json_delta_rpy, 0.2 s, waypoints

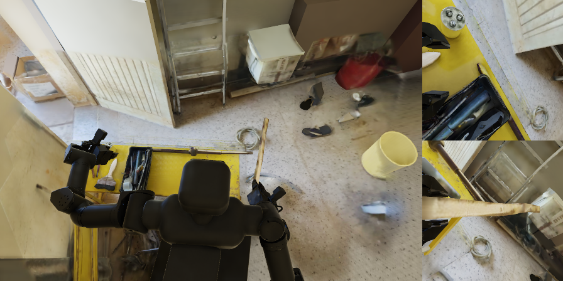R 302 -278 108, 91 18 -38, -10 -79 -60, 31. L 430 582 159, 46 -27 -84, -54 -84 -2, 60. Camera -172 -31 1370, 51 2 -86, 6 -100 1

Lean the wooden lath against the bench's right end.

{"right": {"position": {"x": -6.6, "y": -11.0, "z": -6.9}, "rotation": {"roll": 7.2, "pitch": 10.2, "yaw": -8.9}, "grip": 0.00}, "left": {"rotation": {"roll": 0.0, "pitch": -0.1, "yaw": 0.0}}}
